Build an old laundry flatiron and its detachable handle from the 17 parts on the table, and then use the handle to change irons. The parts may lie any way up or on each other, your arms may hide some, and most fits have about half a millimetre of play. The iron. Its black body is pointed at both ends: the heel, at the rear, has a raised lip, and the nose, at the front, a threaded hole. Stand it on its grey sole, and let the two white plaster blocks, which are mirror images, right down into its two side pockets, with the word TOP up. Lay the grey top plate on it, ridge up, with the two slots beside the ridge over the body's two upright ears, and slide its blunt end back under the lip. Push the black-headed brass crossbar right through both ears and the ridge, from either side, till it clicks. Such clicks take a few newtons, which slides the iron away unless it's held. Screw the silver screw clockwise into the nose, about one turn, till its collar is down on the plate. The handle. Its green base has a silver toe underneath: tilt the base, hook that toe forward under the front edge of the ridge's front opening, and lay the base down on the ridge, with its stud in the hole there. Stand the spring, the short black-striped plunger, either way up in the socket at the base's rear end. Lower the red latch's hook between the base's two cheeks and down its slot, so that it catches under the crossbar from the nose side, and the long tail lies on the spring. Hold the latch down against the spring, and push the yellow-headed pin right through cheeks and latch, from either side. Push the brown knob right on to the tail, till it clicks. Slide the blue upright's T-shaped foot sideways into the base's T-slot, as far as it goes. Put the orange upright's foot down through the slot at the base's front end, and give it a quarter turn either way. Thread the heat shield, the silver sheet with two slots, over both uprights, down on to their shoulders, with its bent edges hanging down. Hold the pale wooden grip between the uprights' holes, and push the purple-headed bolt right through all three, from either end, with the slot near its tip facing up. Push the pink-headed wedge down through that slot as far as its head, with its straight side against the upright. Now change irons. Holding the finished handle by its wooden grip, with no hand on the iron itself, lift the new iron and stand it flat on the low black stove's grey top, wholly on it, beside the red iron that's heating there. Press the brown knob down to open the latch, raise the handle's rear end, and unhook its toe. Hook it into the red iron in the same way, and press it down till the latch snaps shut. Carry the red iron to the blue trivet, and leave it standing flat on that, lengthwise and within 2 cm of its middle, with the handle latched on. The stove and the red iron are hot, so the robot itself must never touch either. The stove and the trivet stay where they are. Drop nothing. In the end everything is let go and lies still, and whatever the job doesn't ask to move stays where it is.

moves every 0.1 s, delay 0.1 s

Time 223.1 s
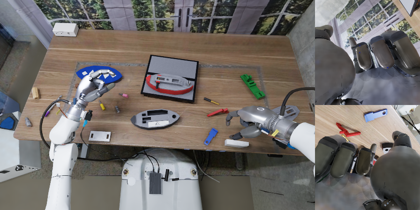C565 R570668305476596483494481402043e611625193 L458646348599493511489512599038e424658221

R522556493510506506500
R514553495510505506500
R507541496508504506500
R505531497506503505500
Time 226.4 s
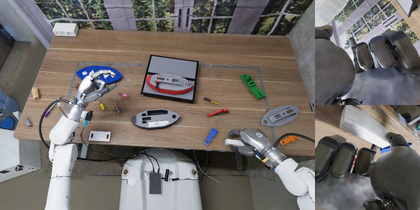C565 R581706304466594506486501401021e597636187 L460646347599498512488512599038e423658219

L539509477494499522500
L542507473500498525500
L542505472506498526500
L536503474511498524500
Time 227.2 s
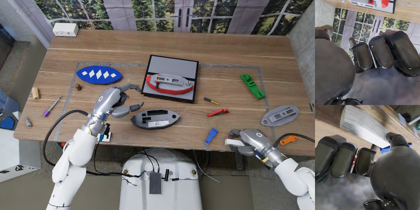C565 R581706304466594506486501401021e597636187 L484653332576557531477478595038e419653199

L518502482520499518500e494492486
L516502483520499518500e494493488
L515503484521499518500
R500490500 L515503485522499516500
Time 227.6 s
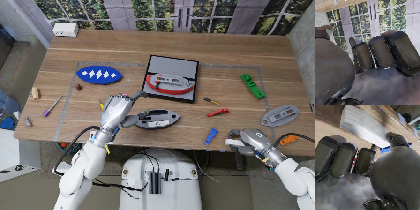C565 R581706304466594506486501401021e598636187 L489653326557563553486444582038e418650193

R500480500 L514504485522500516500
R490470504499499504490 L512506487521500516500
R480466507498498509490 L511505488521501516500
R464465512496496514490 L511506488522502516500
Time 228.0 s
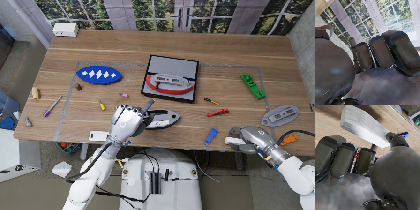C565 R578698305460592504486498401021e599635187 L494654321541553574503418557038e418649191

R454467517493494517490 L510506489523502516500
R447467519491490517490 L509506491523504515500
R446467519491488516490 L508505492523505515500
R446467519490487514490 L506506494523506515500
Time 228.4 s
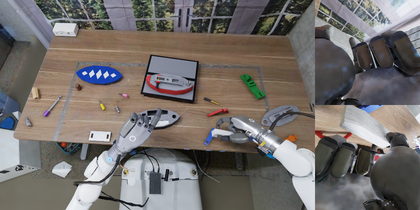C565 R560684310440579489497484401021e603636196 L498655317534534588526407526038e416650194

R446468519488485513490 L506506495523508515500e481501529
R447467520488484513490 L505508497523510515505e476500538
R447466521488484512490 L506508497523512514505
R447466521488484510490 L504508499522514514500
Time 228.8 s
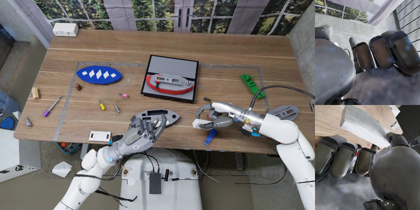C565 R538671316430561462522468408021e607638218 L501658314541511590547412489040e408649207

R446465521488483510490 L502508501521515514500e451473577
R450467520488483507490 L503509501521516514500e449459592
R453470519489483505490e484491571 L507513498521518515500
R465475515492487503490e490487556 L509512499519517514500
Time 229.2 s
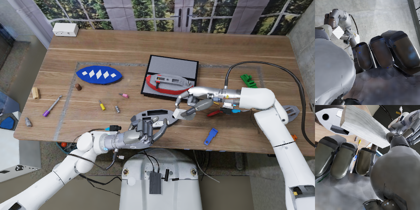C565 R519659323435542437546456423021e602641243 L502660314558493581556431454041e394640233

R475484510494490501490 L508509502519516514500
R487492505497495500490 L511505507512510509500
R494496503 L515501512505505504500
R499499501e507492503 L512500506
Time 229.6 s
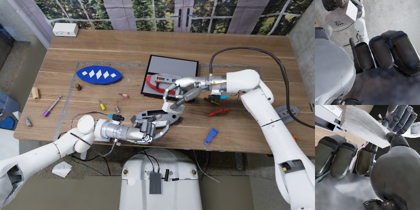C565 R510654326442535427555451432021e598637257 L505662316572487568555450433041e392629256

R500499501e507492503 L504500502
hold
hold
hold
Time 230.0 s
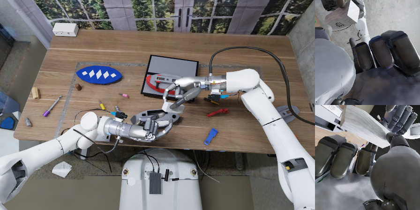C565 R510654326442536427555451432021e600636258 L507662317573487567554451432041e393629259

hold
hold
hold
hold
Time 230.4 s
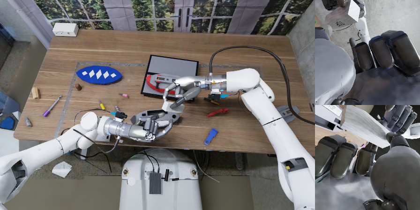C565 R510653327442536427555451432021e600636258 L507662317573487567554451432041e393629259

hold
L505498505
L510497510
L512496513500501501495
L512496515500501501495e509495519
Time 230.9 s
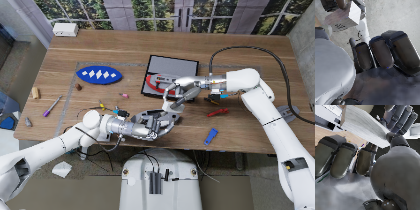C565 R510653327442536427555451432021e600635258 L510662319574487567554451431041e395629261

L511497512501500500492e508494517
L509500508501500501494
L504501503
L501500502
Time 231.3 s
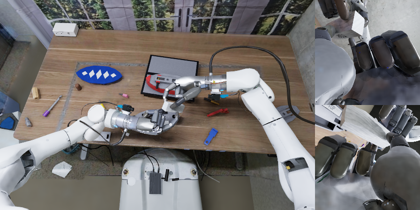C565 R510653327442536427555451432021e600635258 L514661323574487566554452431032e398628266

L500501500500500500469
L500501500500500500469
L501500499500501500481
L501500498500501500481
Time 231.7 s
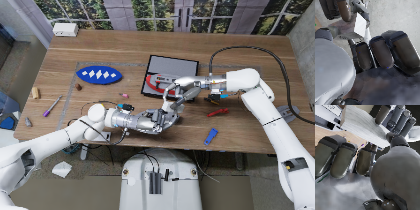C565 R510653326442536427555451432021e600635258 L514661324574488566554452431022e398628267

L501500499500500500481
hold
hold
hold
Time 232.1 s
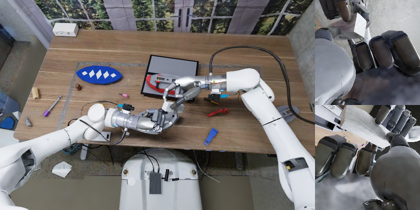C565 R510653326442536427555451432021e600635258 L514661324574488566554452431022e398628267

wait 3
R500500500500500500523
R500500500500500500523
R500500500500500500516
L498501502
L498501502
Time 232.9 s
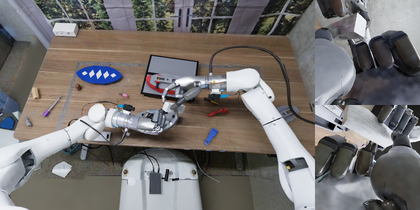C565 R510654327442536427555451432038e600635259 L514660323574487566554452431022e398628267

L499501501
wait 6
R505497506
R510494513
R520496520503501497500
R527501522505501494500e511479514
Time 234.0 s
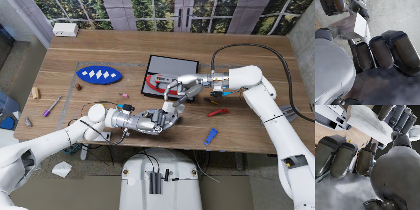C565 R513652329442536427555451432038e601634260 L514661323574488566554452431022e398628267

R534518515509503487500e523474501 L502501503496497498490e501495505
R537534506513505480500 L505501505492493496490e500497504
R539537500513507478500 L510503505488489495490
R540533500513509479500 L513502506484486493490
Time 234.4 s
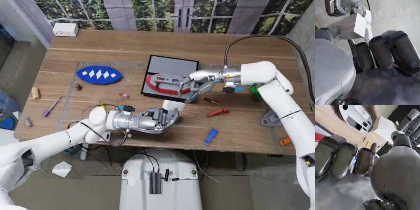C565 R527661336448558438540452422038e608625259 L515661326567490573558445440022e398628267

R542529503513512480500 L514503507481484492490
R542527503512513481500 L515504507480483491490
R542528504512514481500 L515504507479483490490
R540529506512514481500 L514504508478484489490
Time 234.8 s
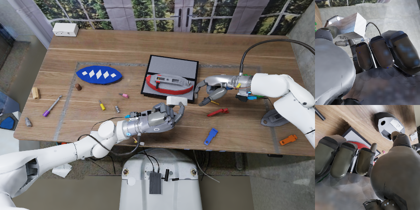C565 R545672340458582461511462408038e619616246 L519663331546506588562426473022e399632263

R535531508510514481495 L512504509477485489490
R531532510510515481495 L510504510477486489490
R525532515510517483500e493524491 L508504510477487489490
R519535517508517484500e485540499 L507504511477487488490
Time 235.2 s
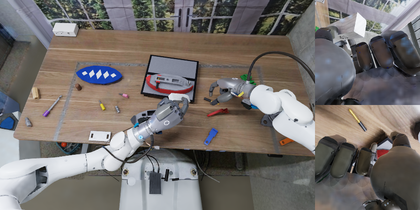C565 R561683347478596485480480404035e622611239 L522667337528532590552416514022e403638260

R509534519507517487500 L506504512477488488490
R505531520506515489500 L506505513477489488490
R499524515504511492500 L504504514477489488490
R500519511502508494500 L503504513477488487490
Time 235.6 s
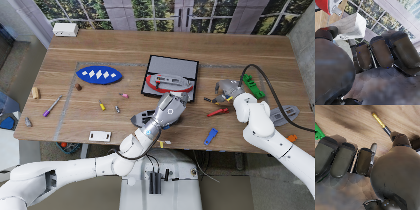C565 R568695356496600499456497410035e615626242 L523671342519559578533421552022e408642259

R499510506501504497500 L500504512477489487490
R499504501 L499505511477490487490
L494505511477491486490
L491505509477492485490
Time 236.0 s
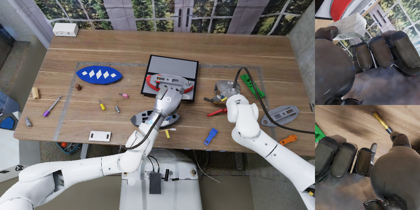C565 R568699358500600500451500413035e611630245 L523677346521580556510441580022e412645258

L483507504478493485490
L476508501478495484490e484500482
L464512492479498483490
L453512487481500481490
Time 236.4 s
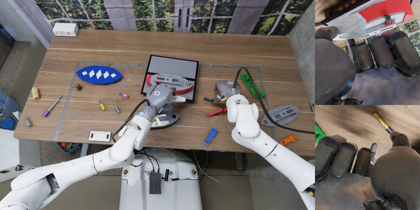C565 R568699358500600500451500413035e611630245 L516683345537589527494474596022e407644253

L452515485484501483490
L455515487487501485490
L472518494493500492490
L485522502
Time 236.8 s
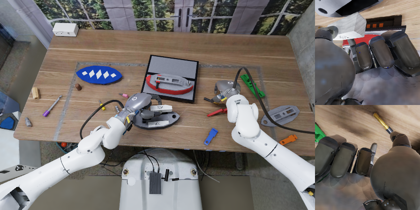C565 R568699358500600500451500413035e611630245 L500689338558581505493498600022e394638242

L498512501
L501504500
L501499501
L501498501
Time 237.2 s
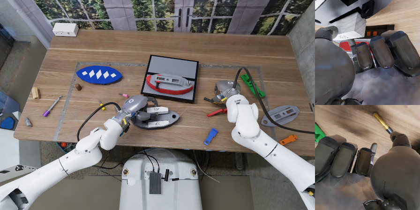C565 R568699358500600500451500413035e611630245 L498694338558581505493499600022e393638241

L501498501
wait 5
L500502500
L499503500
L499505499
L499506499
L500506499
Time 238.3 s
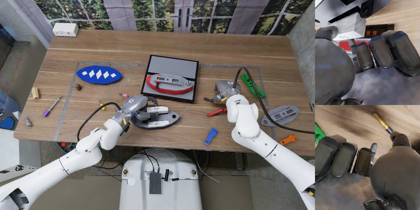C565 R568699358500600500451500413035e611630245 L498694339558581506493498600022e393638241

L500505499
L500505499
L500505499
L500507499
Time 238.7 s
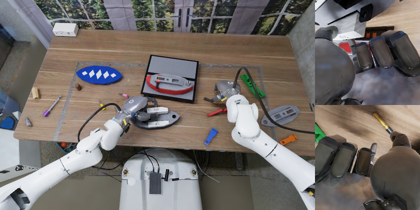C565 R568699358500600500451500413035e611630245 L498696339558581506493499600022e394639241

L501508499
L501509500
L500508500
L500505500
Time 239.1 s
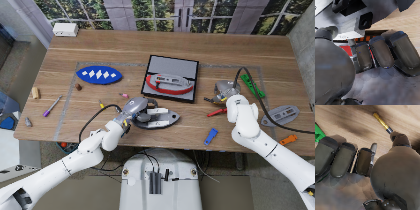C565 R568699358500600500451500413035e611630245 L498699339558581505493499600022e395640241

hold
hold
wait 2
L500500500500500500517
L500500500500500500517
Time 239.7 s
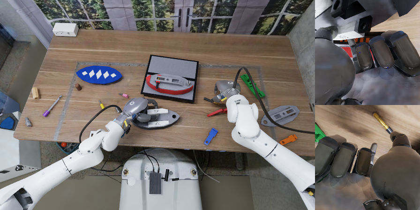C565 R568699358500600500451500413035e611630245 L498700338558581505493499600022e395640241

L500500500500500500514
hold
hold
hold
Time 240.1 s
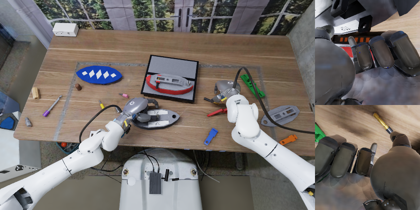C565 R568699358500600500451500413035e611630244 L498700339558581505493499600034e395640241

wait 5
R503507499500498500494
R505514499500496500494
R510522497500496500495
R511524496500496500500
R509521496
